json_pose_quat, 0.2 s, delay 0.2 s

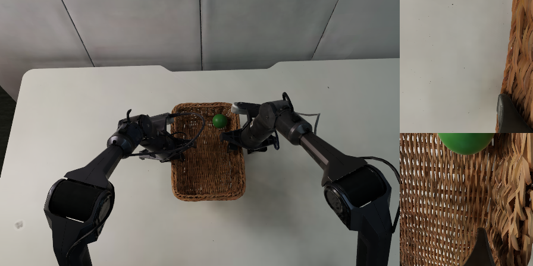R 384 -62 103, -1 29 -96, 1 -96 -29, 57. L 366 114 95, 1 -37 -93, 3 -93 37, 11. Camera 4 50 1036, 42 0 -91, -2 -100 -1
{"right": {"position": [0.384, -0.062, 0.103], "rotation": [0.148, -0.989, -0.007, 0.002], "gripper": 0.057}, "left": {"position": [0.366, 0.114, 0.095], "rotation": [0.189, 0.982, 0.016, 0.002], "gripper": 0.011}}

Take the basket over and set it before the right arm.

{"right": {"position": [0.385, -0.057, 0.090], "rotation": [0.153, -0.988, -0.011, -0.002], "gripper": 0.056}, "left": {"rotation": [0.189, 0.982, 0.016, 0.001], "gripper": 0.000}}
